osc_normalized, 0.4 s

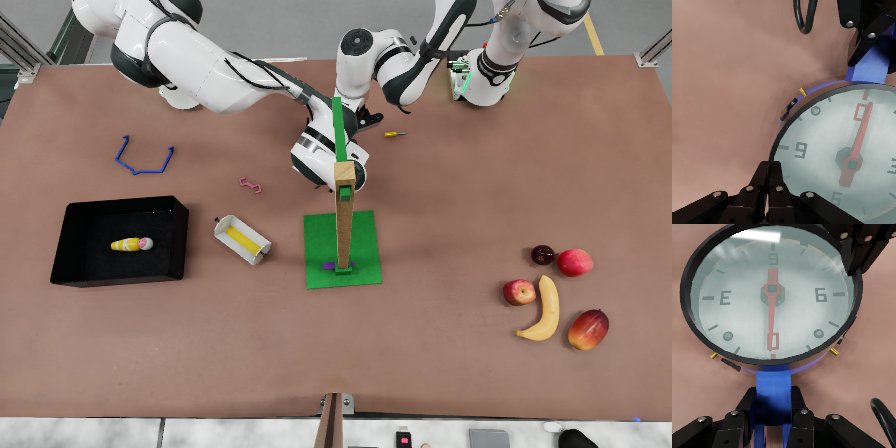R 330 7 30, -49 -10 -87, -21 98 0, 31. L 200 54 70, -6 -2 -100, 37 -93 -1, 5. Camera 819 26 939, -33 -2 -94, 0 100 -2

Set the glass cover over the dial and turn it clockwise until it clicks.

[0.000, 0.000, 0.000, 0.000, 0.000, 0.000, 1.00, 0.005, -0.007, -0.050, -0.003, -0.007, 0.002, 1.00]
